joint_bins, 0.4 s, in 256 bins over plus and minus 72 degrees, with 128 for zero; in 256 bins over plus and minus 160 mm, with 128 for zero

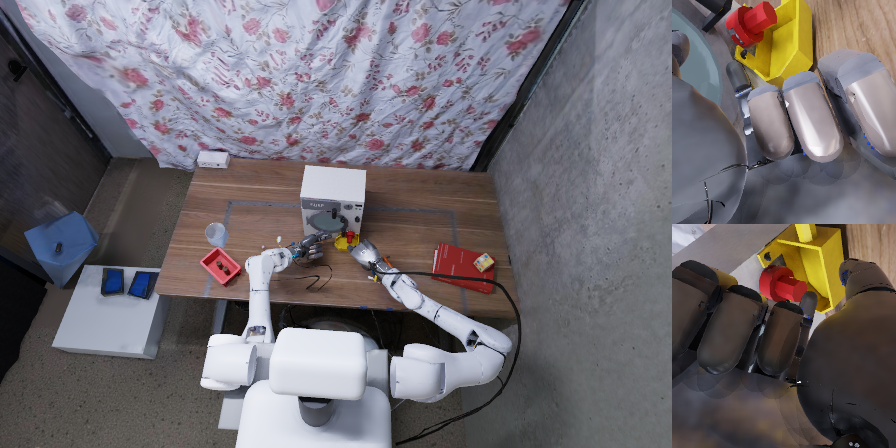R joints -33 -65 -64 -115 -65 -13 -4, 527 -91 74, 58 -2 -82, -69 -55 -48, 27, tips -62 -143 232, -62 -180 230, -25 -141 141, -5 -144 132, 11 -151 128. L joints 50 -4 -7 -100 -33 71 4, 582 31 113, 34 -92 18, 9 -16 -98, 31, tips -71 143 216, -72 186 220, -35 149 126, -21 153 116, -2 162 108. Camera -126 -21 1383, 52 2 -86, 7 -100 2

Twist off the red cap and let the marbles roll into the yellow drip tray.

130 131 119 136 81 126 119 93 127 129 128 127 126 129 128 128 128 128 128 128 128 128 128 128 128 128 128 127 128 129 92 128 128 128 128 128 128 128 128 128 128 128 128 128 128 128
